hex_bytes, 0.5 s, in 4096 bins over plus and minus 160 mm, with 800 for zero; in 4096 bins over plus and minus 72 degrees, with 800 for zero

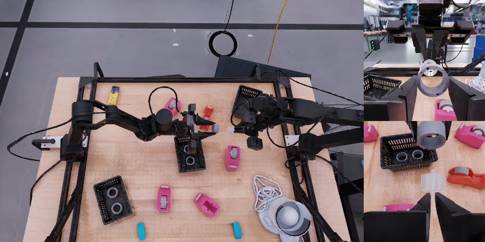R 227 892 353, -64 76 1, 1 0 100, 3. L 134 883 354, 100 1 -1, -1 0 -100, 34. Camera 1060, 2 92 40, 100 -3 0

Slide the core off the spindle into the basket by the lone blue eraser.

8048007FE800800800FFF75C84973481269D7B9FFF
